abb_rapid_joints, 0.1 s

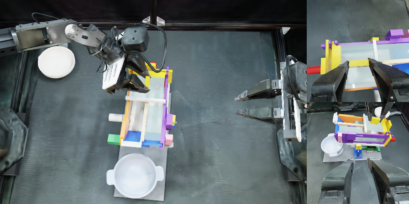R joints -10 -55 49 7 35 -8, 29 -192 306, 8 87 -48, 100 -8 1, 20. L joints 26 1 14 -42 45 48, 114 10 224, -21 -69 -69, -97 8 21, 32. Camera -173 -23 868, 35 2 -94, 2 -100 -1
T_ROB_R: MoveAbsJ [-10.5,-55.0,48.6,7.3,34.5,-8.2], vmax, fine, tool0;
T_ROB_R: g_MoveTo 20.3;
T_ROB_L: MoveAbsJ [26.0,0.9,14.5,-41.9,45.4,47.5], vmax, fine, tool0;
T_ROB_L: g_MoveTo 31.8;

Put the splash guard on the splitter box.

T_ROB_R: g_MoveTo 20.8;
T_ROB_L: MoveAbsJ [24.9,1.0,14.9,-40.5,43.5,47.1], vmax, fine, tool0;
T_ROB_L: g_MoveTo 27.2;
